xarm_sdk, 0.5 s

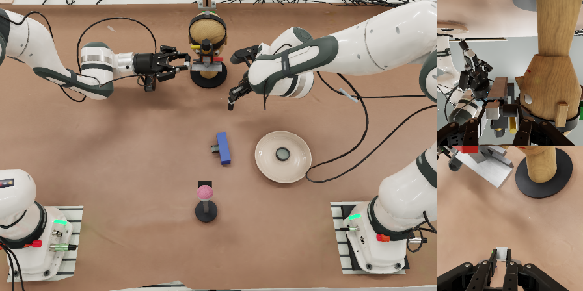R 413 -89 125, 4 47 -88, 57 -74 -36, 19. L 523 76 187, -6 -99 15, 100 -6 2, 48. Camera -202 -9 1072, 42 -2 -91, -3 -100 1
right.set_servo_cartesian([412.6, -89.2, 124.8, -157.5, -17.5, 30.5])
right.set_gripper_position(178)
left.set_servo_cartesian([522.7, 75.6, 187.3, 8.2, 81.1, -85.2])
left.set_gripper_position(465)

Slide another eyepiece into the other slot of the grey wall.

right.set_servo_cartesian([436.9, -87.8, 148.1, -192.4, -24.8, 77.5])
right.set_gripper_position(0)
left.set_servo_cartesian([525.7, 75.2, 189.2, 5.8, 80.1, -86.5])
left.set_gripper_position(77)
